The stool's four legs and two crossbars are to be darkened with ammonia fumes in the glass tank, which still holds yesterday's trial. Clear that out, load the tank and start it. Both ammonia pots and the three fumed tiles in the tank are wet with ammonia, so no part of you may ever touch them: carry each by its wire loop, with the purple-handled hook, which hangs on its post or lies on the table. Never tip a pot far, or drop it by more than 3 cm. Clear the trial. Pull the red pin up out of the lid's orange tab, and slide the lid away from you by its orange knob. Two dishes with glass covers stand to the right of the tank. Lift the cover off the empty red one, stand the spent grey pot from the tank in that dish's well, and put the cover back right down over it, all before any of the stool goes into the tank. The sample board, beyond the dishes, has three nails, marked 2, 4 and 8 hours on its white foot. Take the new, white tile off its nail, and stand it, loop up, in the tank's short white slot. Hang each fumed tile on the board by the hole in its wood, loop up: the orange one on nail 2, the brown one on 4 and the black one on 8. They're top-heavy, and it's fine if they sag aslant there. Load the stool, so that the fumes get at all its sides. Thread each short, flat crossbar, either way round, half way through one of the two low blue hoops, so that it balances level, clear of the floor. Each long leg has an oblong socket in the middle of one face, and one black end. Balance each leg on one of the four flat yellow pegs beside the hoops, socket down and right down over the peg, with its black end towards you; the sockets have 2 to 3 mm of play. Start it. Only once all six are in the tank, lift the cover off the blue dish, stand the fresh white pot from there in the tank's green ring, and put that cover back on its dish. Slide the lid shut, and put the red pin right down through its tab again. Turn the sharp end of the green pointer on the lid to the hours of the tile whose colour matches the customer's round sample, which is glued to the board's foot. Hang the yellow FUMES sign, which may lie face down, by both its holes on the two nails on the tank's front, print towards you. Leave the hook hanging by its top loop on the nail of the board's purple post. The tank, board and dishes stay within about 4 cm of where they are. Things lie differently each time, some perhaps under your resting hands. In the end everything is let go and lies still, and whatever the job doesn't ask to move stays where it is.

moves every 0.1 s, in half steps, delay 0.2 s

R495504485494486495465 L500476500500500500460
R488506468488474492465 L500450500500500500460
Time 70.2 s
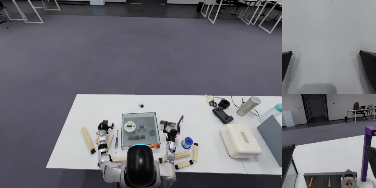C549 R565722364518487598598513483085e547737274 L434759382502554584600506494086e447727299

R485506459485466490479 L507434495496516505475
R483504459484464491500 L512432489492530506493
R485504459484464491500 L526438482489540509500
R485504459484464491500 L539446476488542508500
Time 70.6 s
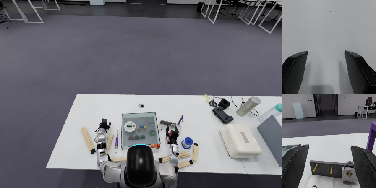C549 R563724359502494600600507498051e552735268 L434751381505555584599508489046e444725299

R487506457485464490500 L550456469488542508500
R488506456483464489500 L554458465489542507500
R491506455483466489500 L562464458489544507500
R492504457485466490500 L565466455491542508500
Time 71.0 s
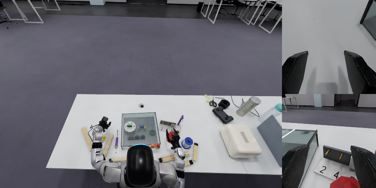C549 R560725351478506598598502521050e560730262 L440741377522561576592513463046e438719298

R499502470490480494500 L544478470493528505500
R502502473490482494500 L544482470493524505500
R500506469488478492500 L550482463492528506500
R502504473488480492500 L544482470495524506500
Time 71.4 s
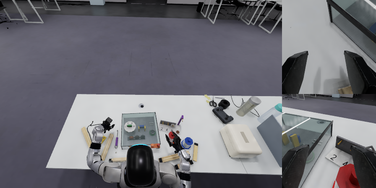C549 R557726345461515591592499540050e565725258 L450737370536567566580514442046e434715297

R503504471490482494500 L549486468495524503500
R502504467488478492500 L555486463493526505500
R505504470488480492500 L548486465495524506500
R505502473491480492500 L551488465495526506500
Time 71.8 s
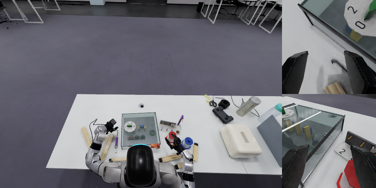C549 R555727339448523582584499554050e569721257 L459734364544571556569514429046e433713297

R505502470489480491500 L558492463493526505500
R505502473489482491500 L554492467493524505500
R505502473489482491500 L555494466493524505500
R503502471489480491500 L560496464493526505500
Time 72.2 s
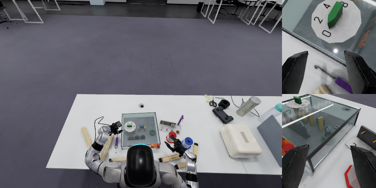C549 R553728334437531571575500566050e572717256 L470733357550574545554513417046e433711299

R505502473491480492500 L560496467493524505500
R509500484494490495500 L563498467493524505500
R512498495 L565500466492524506500
R514498499 L563502467492524506500
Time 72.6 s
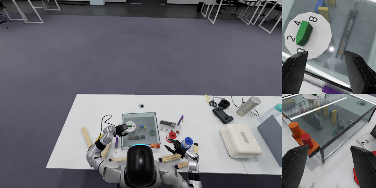C549 R551729329429537560565502576050e575714256 L481732350554577533538512408046e435709303

R513496500 L563502470492524506500
R513498500 L566502469492524506500
R513496503 L569502472492524506500
R510498503 L567502473492524506500
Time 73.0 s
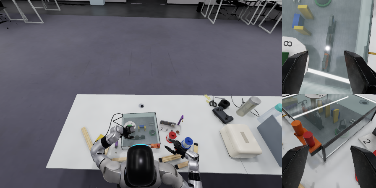C549 R552729328429538559564502577050e575713256 L494731344556580520520510403046e440708310

R507500501 L569502475492522506500
L569502478492522506500
L544502488496512505500
L543500490496510505500
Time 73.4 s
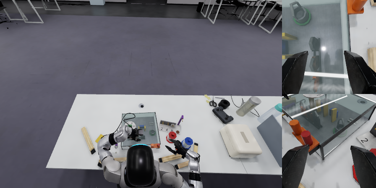C549 R553729328430539560565502576050e575713256 L508731338555583506501507400046e449705318

L556496487496514505500
L570492483496520505500
L547496491495512503500
L541494493495510503500
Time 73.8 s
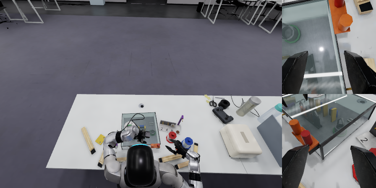C549 R553729328430539560565502576050e575713256 L518731334553585498488505401046e458703322

L538492493496508502500e533476510
L538490493499508502500
L529492493497506500500
L528492495497504500500
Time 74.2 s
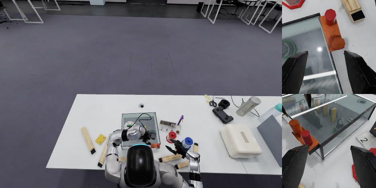C549 R553729328430539560565502576050e575713256 L526730331550586491479502402046e466700324

L523492498498502499500
L520492501498502499500
L517490501
L518490500498502499500
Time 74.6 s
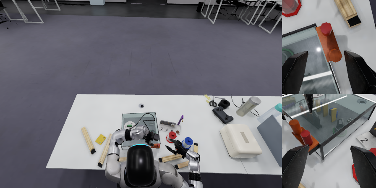C549 R553729328430539560565502576050e575713256 L530730329548587488474501403046e470698325

L518490500
L514492502
L510492503
L505492507e502488501
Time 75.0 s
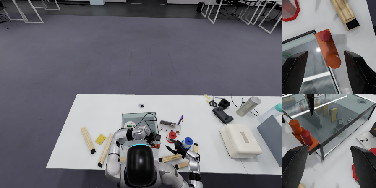C549 R553729328430539560565502576050e575713256 L532730328547587487471501404046e472697325

L505492507e499488502
L505494507
L505494507
L505494507
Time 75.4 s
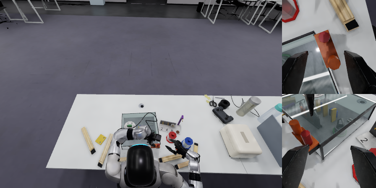C549 R553729328430539560565502576050e575713256 L533729327547587486471500404046e472696325

L503494505
L502496504
hold
hold
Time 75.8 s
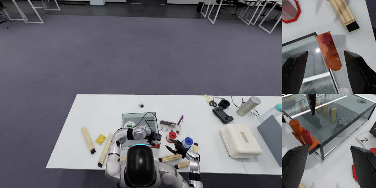C549 R553729328430539560565502576050e575713256 L533729328548587486473500404046e472696325

hold
hold
L507514498500502500500
L514528496
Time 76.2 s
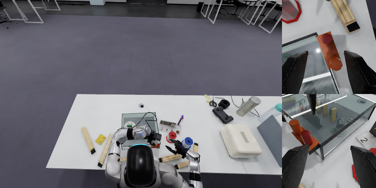C549 R553729328430539560566501576050e575713256 L533729328548587487473500404046e473696325

L511526496
L510526498
L510526498
L511528496
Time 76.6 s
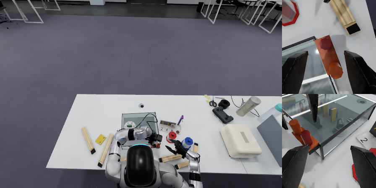C549 R553729328430539560566501576050e575713256 L535732327548586486472500404046e474698325

L506520500
L506516500
L504518498
L507520498500502503500
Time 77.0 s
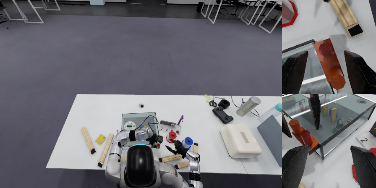C549 R553729328430539560566501576050e575713256 L537735327548586486472500404046e475700324

L507520498
L507520498
L504514498
L501510498
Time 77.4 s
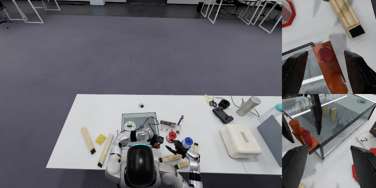C549 R553729328430539560566501576050e575713256 L538737326548587485471500404046e476701324

L501506498
L500506497
L498506499
L498506499
L498504499
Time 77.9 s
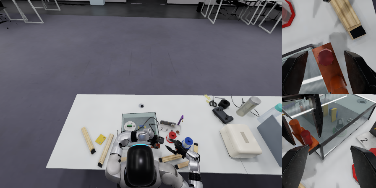C549 R553729328430539560566501576050e575713256 L539738326547587486471500404046e477701324

hold
hold
hold
L501500498500500500460
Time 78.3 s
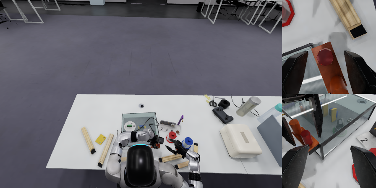C549 R553729328430539560566501576050e575713256 L538739326547587486471500404046e477702324

L500500500500500500460
L500500500500500500470
L500500500500500500484
L500500500500500500484
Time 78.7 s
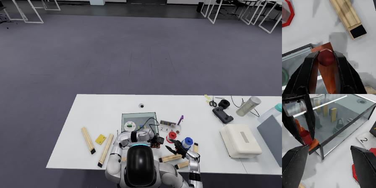C549 R553729328430539560566501576050e575713256 L539739326547587486471500404017e477701324

L500500500500500500484
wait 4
L500486500
L500474500
L500462500
L500458500
L500458500
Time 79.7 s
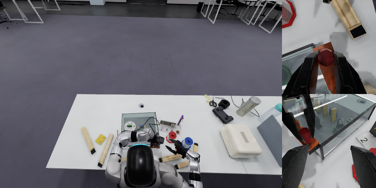C549 R553729328430539560566501576050e575713256 L538737326547587486471501404017e477700324

L501458498
R472504489 L476470513498494499490
R444508479 L450478531497488500490
R427510472 L438484539498488499490
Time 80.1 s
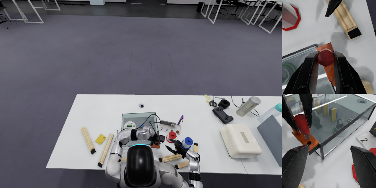C549 R553729328430539560566501575050e575713255 L538730327547587487471501404017e476696325

R423510471 L436488516498490499490
R421512469 L432490500497492497490
R425510470 L435490489498492499490
R444506479 L458490491
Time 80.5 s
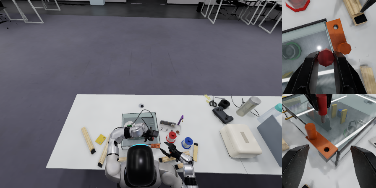C549 R542731324431539561566502575050e570713250 L526728333548587491480501402017e467694325

R469502490 L468492486498498499490e464490493
R485502495e508484497 L469494484498496499490e467490493
R493502496e513480498 L469494481
R491498495 L479494482498498499490
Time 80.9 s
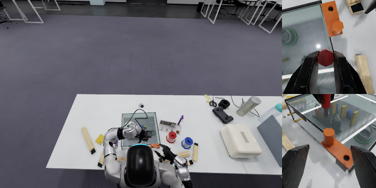C549 R534732321431539560566500575050e567713247 L517727332548587493484501401017e458695324

R493498499 L481494489
R494500498 L484496491498496499490
R494500498 L485496493
Re511484499 L485496493
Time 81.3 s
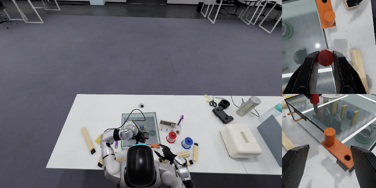C549 R534732320430539560566501575050e569711247 L513727329548587494485501401017e454694323

Re513480500 L485496493498496499490e480486493
L487496494e481484492
L494496492
L501498496
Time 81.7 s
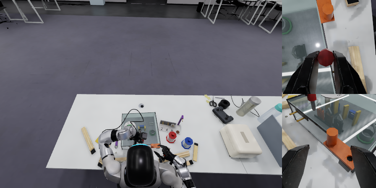C549 R533732320430539559565501576050e570709247 L510726329549587495488501401017e451694321

hold
hold
hold
hold
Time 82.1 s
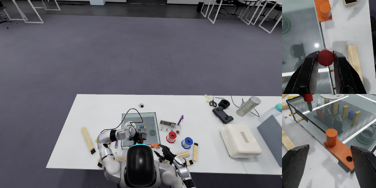C549 R533732320430539560565501576050e570709247 L509726328549587494488500401017e450693321

hold
hold
hold
R489508509
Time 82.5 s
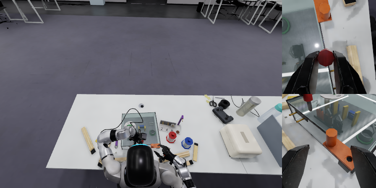C549 R533732320430539560565501576050e571709247 L509726328549587494487500401017e450693321

R480516520
R485516514
R487520512
R485518514
R484518515e512508523
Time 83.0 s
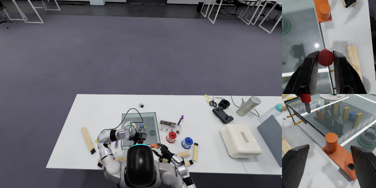C549 R530733323429538560565502576050e572712250 L509726328549587494487500401017e450693321

R491514508e512496513
R492510506
R489506509
R488508511
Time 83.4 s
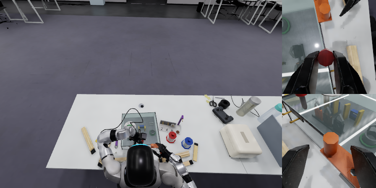C549 R528736325430540559565502576050e573713253 L509726328549587494487500401017e450693321

R489510509501502498500
R491510511
R492508509e510498513
R496504505e509494511
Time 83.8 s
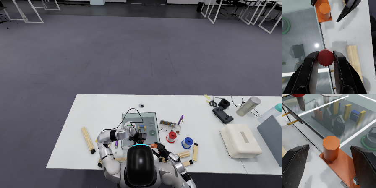C549 R526737326430539560566502575050e574714255 L509726328549587494487500401017e450693321

hold
R497496503
R497496503
R499496502
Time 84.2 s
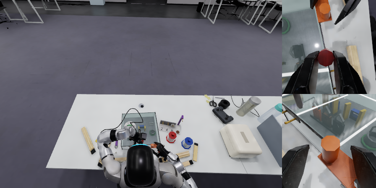C549 R526739327431540560566501575050e575714257 L509726328549587494487500401017e450693321

hold
R499498502502500501460
R499498502502498501460
R500498500500500500465
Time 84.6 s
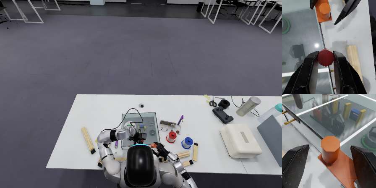C549 R526739327431539560566501575043e575714257 L509726328549587494487500401017e450693321

R500500500500500500483
R500500500500500500483
R498500499500500500483
hold
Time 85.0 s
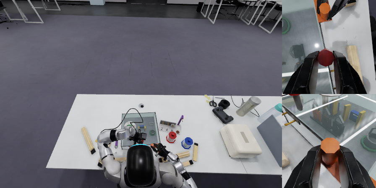C549 R526738327430539561566501575018e575715257 L509726328549587494487500401017e450693321

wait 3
R499500510
R499500520
R495500546
R495500567
R497502550
R497502550
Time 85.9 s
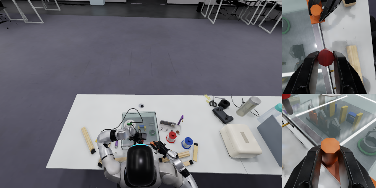C549 R525738333431539561566501575018e575717262 L509726328549587494487500401017e450693321

R496500563
R496500551
R496502554
R495500564499498502490
